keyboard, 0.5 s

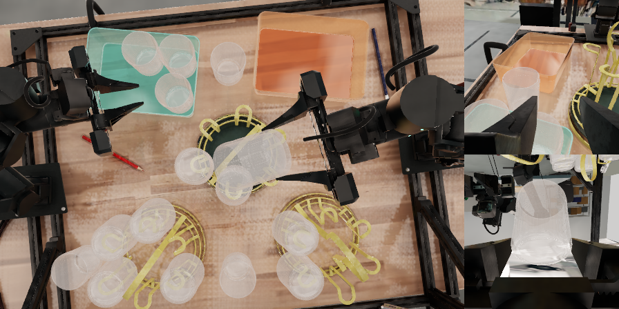R 68 476 23, -94 18 -27, 27 -4 -96, 70. L -173 591 133, 93 28 25, 26 2 -97, 29. Camera 799, 1 100 4, 100 -1 0

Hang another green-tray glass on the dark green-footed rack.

R> d22 f18 s26 i4 e1 l17 x13 L> a9 f37 w44 k5 e1 j19
